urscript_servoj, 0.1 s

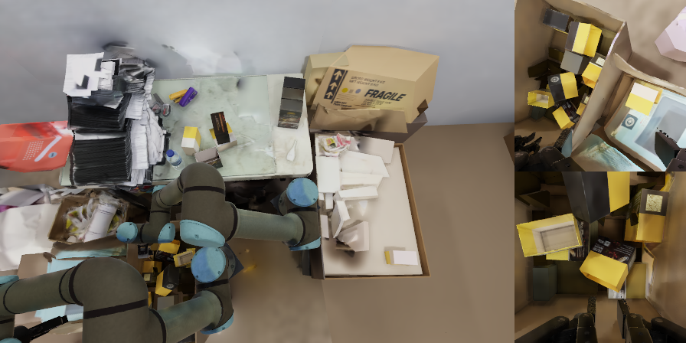R joints 144 -42 95 -144 -90 86, 273 392 -119, 0 0 -100, 52 86 0, 25. L joints 153 -73 93 -100 -97 75, 153 738 166, 1 -22 -98, 18 96 -21, 87. Camera -110 84 1186, 27 -20 -94, -60 -80 0
servoj([2.5102, -0.7265, 1.6621, -2.5095, -1.5781, 1.4951]) # right
rq_move(181) # right
servoj([2.6740, -1.2658, 1.6290, -1.7490, -1.6869, 1.3058]) # left
rq_move(3) # left

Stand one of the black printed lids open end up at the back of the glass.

servoj([2.5088, -0.7302, 1.6628, -2.5060, -1.5793, 1.4956]) # right
rq_move(184) # right
rq_move(0) # left
